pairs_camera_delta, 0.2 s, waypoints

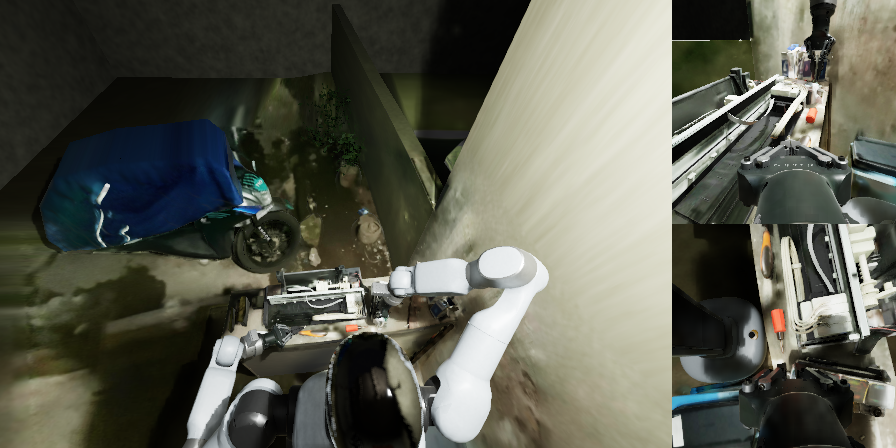R 162 385 1128, -23 64 74, 5 -75 66, 13. L -139 429 1111, 80 -6 59, 45 71 -54, 2. Camera 1226, 3 -62 -79

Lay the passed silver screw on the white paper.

R: position x=+34 y=-13 z=+11 rotation rx=+0.0 ry=+4.4 rz=+2.2 grip=-1 | L: position x=-37 y=+7 z=+2 rotation rx=+0.4 ry=-2.3 rz=-4.6 grip=-2
